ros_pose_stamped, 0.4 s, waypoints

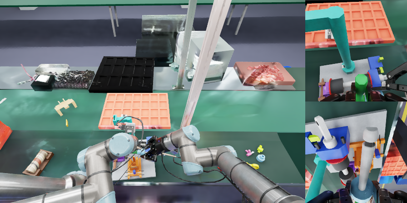R 327 80 156, 1 72 -70, -100 2 1, 40. L 343 124 216, 48 -2 -88, -3 -100 0, 20. Camera -59 10 974, 68 4 -73, 5 -100 0
right_pose: {position: {x: 0.3267, y: 0.0798, z: 0.1560}, orientation: {x: -0.642, y: 0.660, z: 0.277, w: 0.274}}
right_gripper: {position: 0.0403}
left_pose: {position: {x: 0.3430, y: 0.1243, z: 0.2160}, orientation: {x: 0.969, y: -0.012, z: 0.246, w: 0.005}}
left_gripper: {position: 0.0202}

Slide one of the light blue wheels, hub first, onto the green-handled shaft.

right_pose: {position: {x: 0.3265, y: 0.0807, z: 0.1556}, orientation: {x: -0.642, y: 0.661, z: 0.276, w: 0.274}}
right_gripper: {position: 0.0054}
left_pose: {position: {x: 0.3430, y: 0.1244, z: 0.2159}, orientation: {x: 0.969, y: -0.012, z: 0.246, w: 0.005}}
left_gripper: {position: 0.0000}
